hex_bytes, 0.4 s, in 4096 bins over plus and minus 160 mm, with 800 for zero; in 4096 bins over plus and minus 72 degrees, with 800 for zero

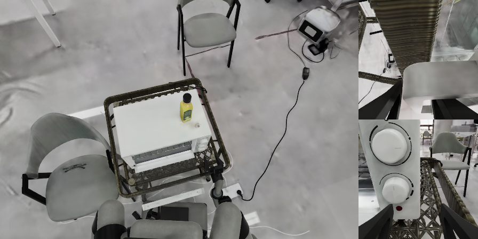R 169 1179 317, -27 -1 96, 96 1 27, 55. L -111 1301 93, 30 -9 95, 5 -99 -11, 34. Camera 1296, 0 91 41, 100 0 0

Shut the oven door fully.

8037E87FC8008008006227F5A828277D98048069F0
